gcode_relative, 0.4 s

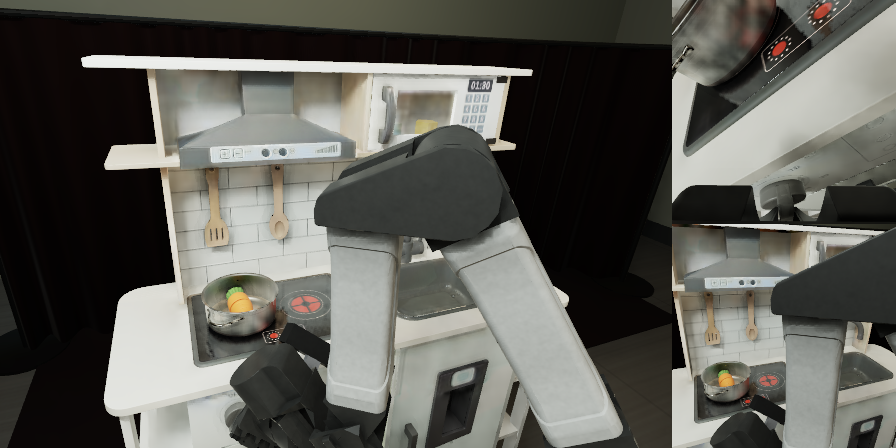R 286 283 -64, 85 17 -50, -20 -77 -60, 11. Camera -146 322 424, 86 -34 -39, -35 -94 4

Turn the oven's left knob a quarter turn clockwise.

G91 G1 X-0.7 Y0.7 Z0.9 A14.9 B2.9 C-5.1 S3.8
